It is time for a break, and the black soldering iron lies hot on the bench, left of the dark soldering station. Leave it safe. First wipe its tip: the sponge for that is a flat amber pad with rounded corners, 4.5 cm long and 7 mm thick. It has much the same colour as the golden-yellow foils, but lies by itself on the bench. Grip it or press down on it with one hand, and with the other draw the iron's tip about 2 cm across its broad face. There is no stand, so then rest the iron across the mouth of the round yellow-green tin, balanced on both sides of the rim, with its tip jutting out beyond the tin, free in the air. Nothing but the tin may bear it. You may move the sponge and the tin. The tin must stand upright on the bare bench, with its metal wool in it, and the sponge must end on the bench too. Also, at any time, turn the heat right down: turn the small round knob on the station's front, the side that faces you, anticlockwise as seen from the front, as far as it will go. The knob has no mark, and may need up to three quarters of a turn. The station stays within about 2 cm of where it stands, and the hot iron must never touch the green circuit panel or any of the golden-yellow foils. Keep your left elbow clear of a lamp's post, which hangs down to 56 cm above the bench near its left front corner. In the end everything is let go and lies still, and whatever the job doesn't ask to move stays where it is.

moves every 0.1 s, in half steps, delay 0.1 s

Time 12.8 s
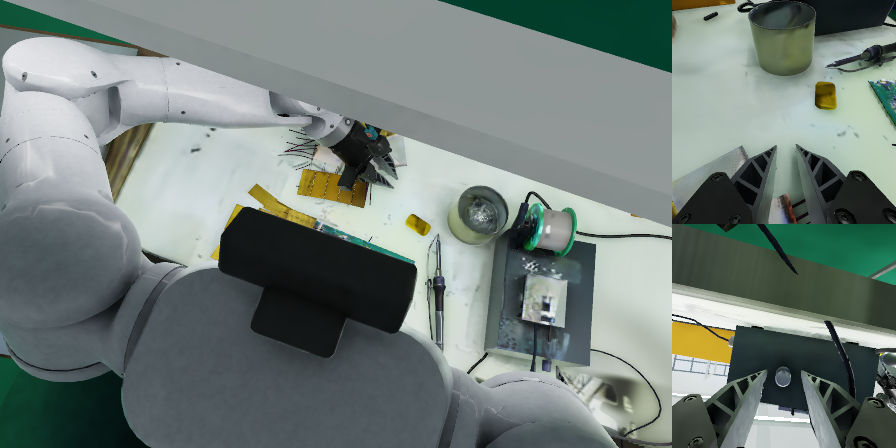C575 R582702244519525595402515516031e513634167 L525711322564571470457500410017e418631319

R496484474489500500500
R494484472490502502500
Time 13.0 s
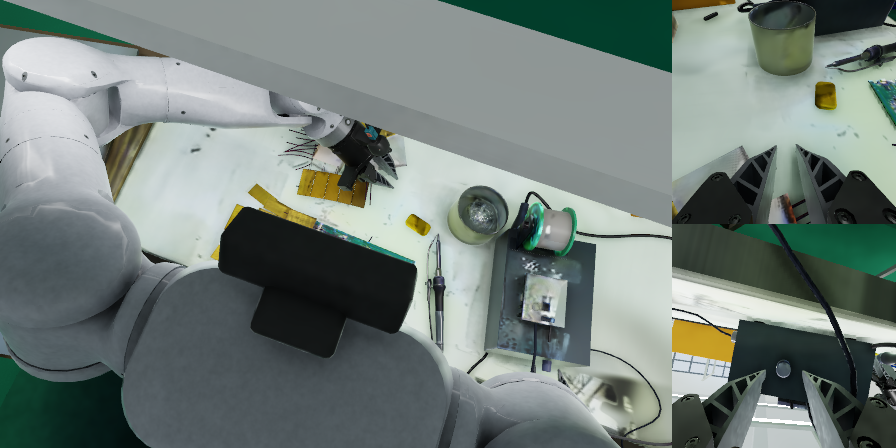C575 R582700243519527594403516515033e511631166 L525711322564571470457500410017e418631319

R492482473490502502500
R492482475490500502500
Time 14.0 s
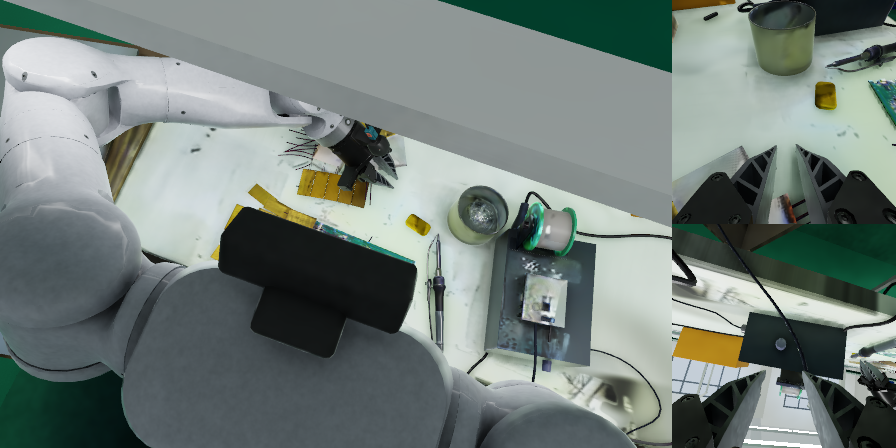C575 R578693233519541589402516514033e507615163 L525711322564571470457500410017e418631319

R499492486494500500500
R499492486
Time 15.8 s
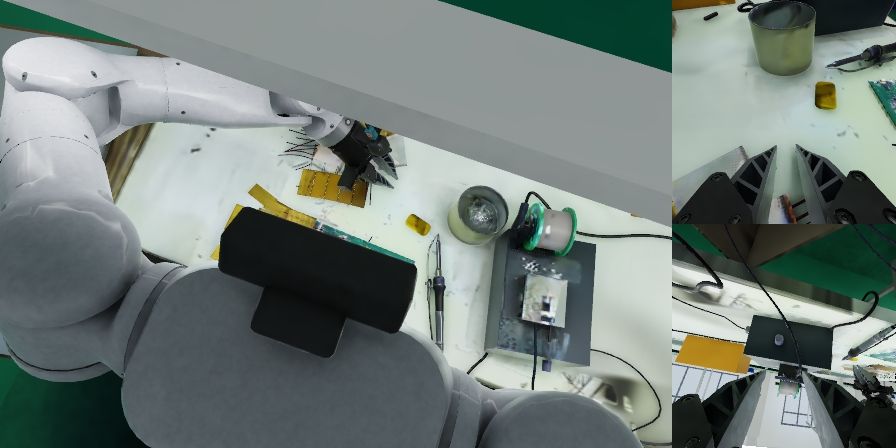C575 R576689227518550585402515512033e507603162 L525711322564571470457500410017e418631319

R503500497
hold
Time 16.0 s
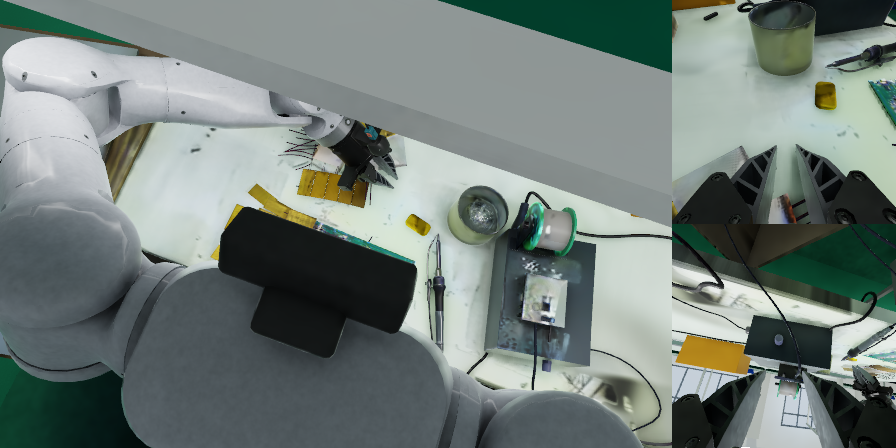C575 R575688226518551584402515512033e507602162 L525711322564571470457500410017e418631319

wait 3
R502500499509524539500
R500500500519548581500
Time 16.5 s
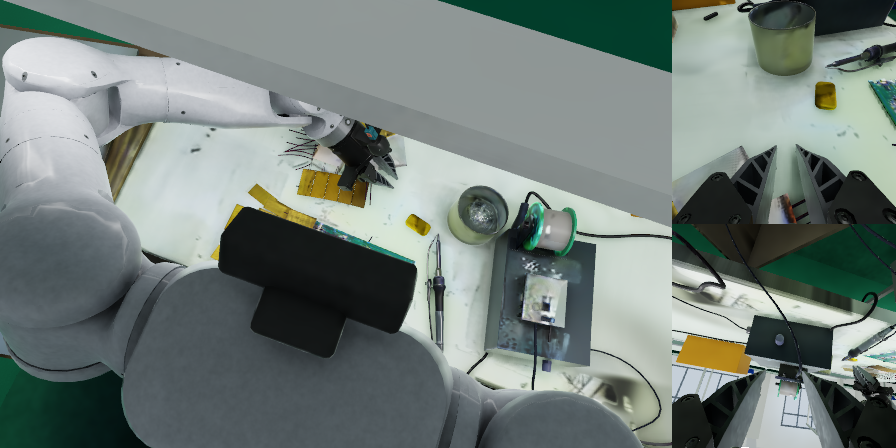C575 R576688226519550584402510517033e508601161 L525711322564571470457500410017e418631319

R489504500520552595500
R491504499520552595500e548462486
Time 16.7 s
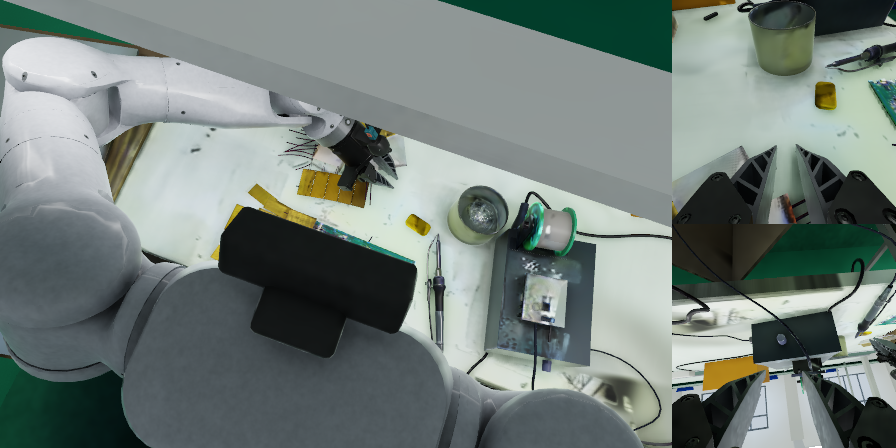C575 R577688226520550584409477535033e511599160 L525711322564571470457500410017e418631319

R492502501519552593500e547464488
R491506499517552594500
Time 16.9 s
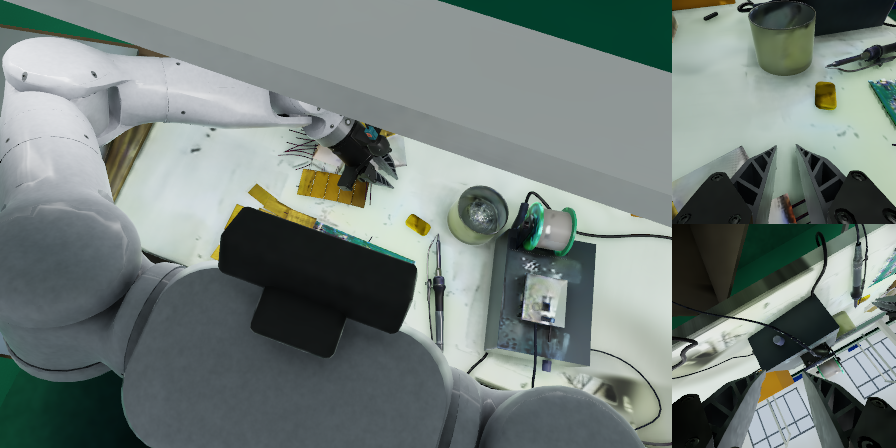C575 R577688227520550585432445548033e515595159 L525711322564571470457500410017e418631319

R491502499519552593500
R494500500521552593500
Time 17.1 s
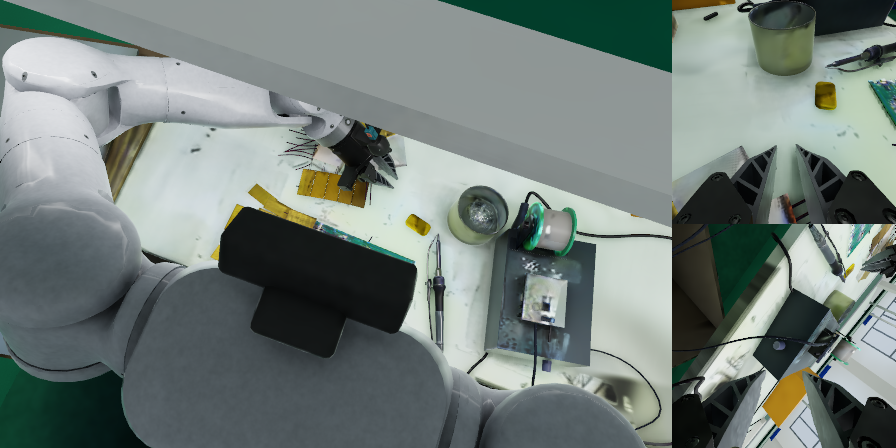C575 R577688226520551584457428554033e518593158 L525711322564571470457500410017e418631319

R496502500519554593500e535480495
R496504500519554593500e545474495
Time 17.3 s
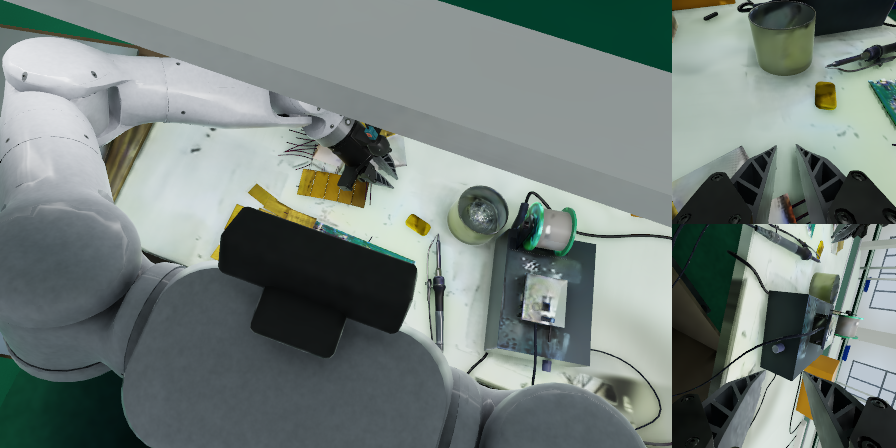C575 R577687227520550584505414550033e521592158 L525711322564571470457500410017e418631319

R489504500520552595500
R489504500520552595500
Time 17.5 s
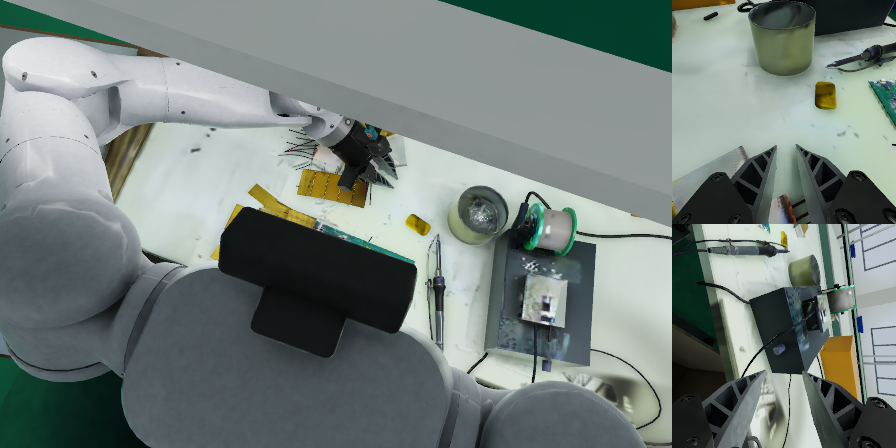C575 R577687227520550584544418538033e525589157 L525711322564571470457500410017e418631319

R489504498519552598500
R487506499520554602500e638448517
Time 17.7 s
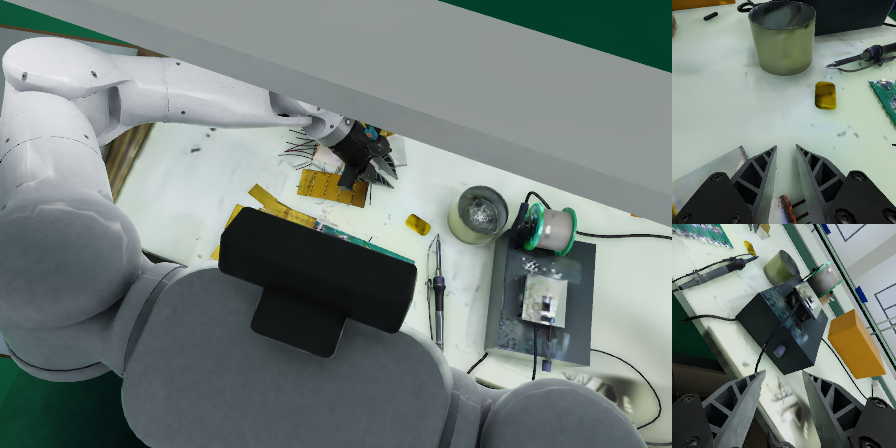C575 R578687227521550584573435520033e533586157 L525711322564571470457500410017e418631319

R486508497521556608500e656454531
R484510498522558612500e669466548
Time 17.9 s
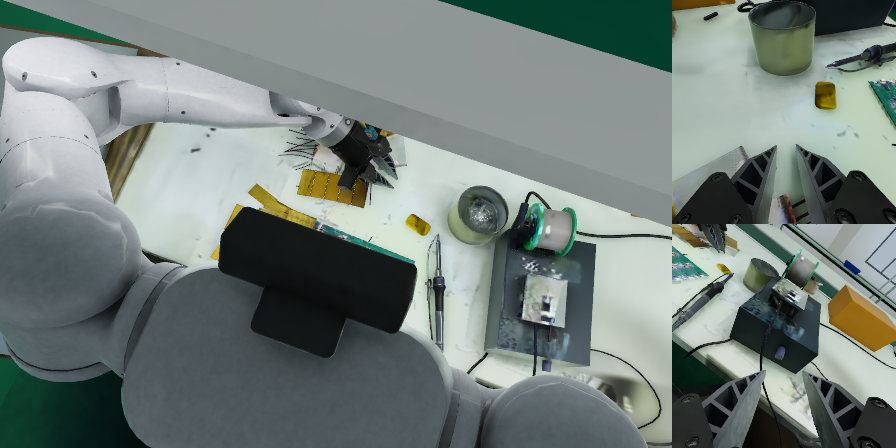C575 R578687227521549584591459501033e544582159 L525711322564571470457500410017e418631319

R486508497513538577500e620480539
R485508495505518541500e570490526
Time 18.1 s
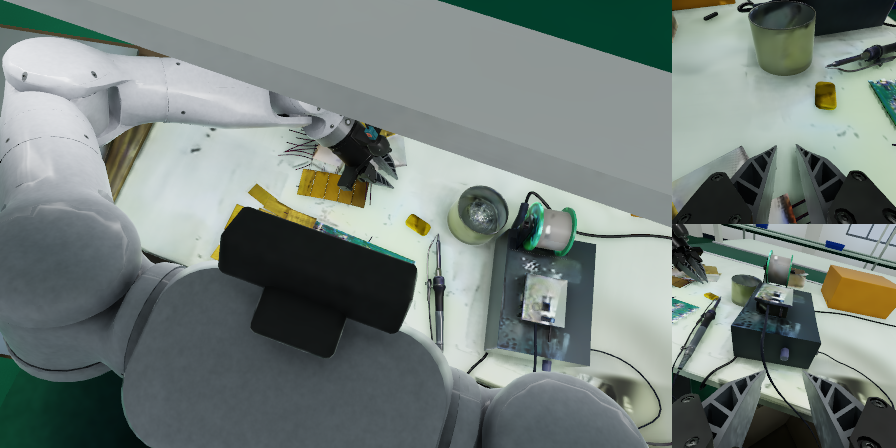C575 R578687227520549585598488483033e556579161 L525711322564571470457500410017e418631319

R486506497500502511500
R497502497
